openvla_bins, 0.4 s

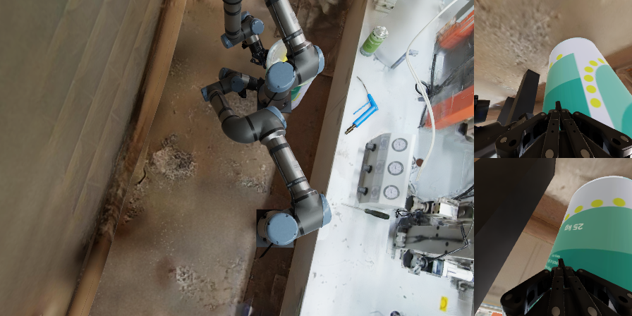R 200 -390 1853, 88 19 43, -7 -85 52, 0. L 161 -532 1882, 42 70 58, 79 -60 16, 0. Camera 1435, 0 -20 -98

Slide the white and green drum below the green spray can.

140 127 126 120 132 126 0 138 128 126 125 130 128 0
